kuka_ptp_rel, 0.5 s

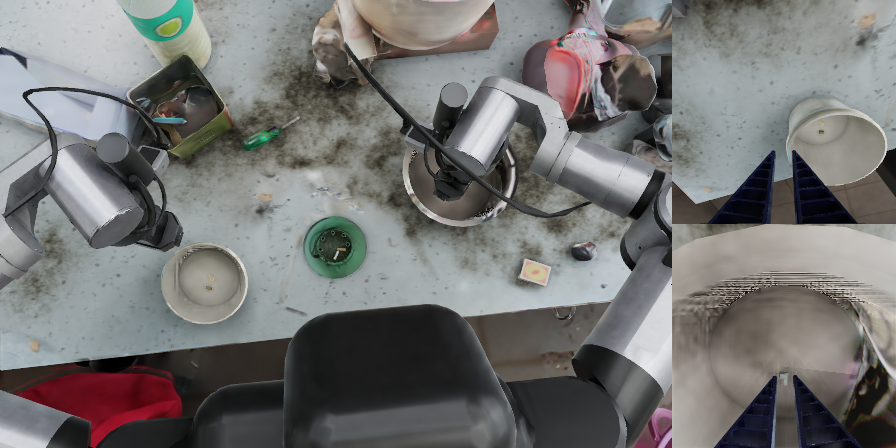R joints -69 -61 68 -97 -79 81 -87, 374 -233 20, 0 0 -100, 76 -65 0, 19. L joints -66 85 -53 -120 94 88 56, 304 272 137, -1 0 -100, -35 -94 0, 19. Camera 140 7 1026, 18 -2 -98, -10 -99 0

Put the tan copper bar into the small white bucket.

R: PTP_REL {A1 -2.52, A2 -7.41, A3 -3.86, A4 -5.80, A5 -6.17, A6 4.80, A7 5.46}
R: GRIP(18.7)
L: PTP_REL {A1 -4.33, A2 -9.91, A3 -1.71, A4 -2.73, A5 -2.63, A6 3.33, A7 -4.74}
L: GRIP(25.3)
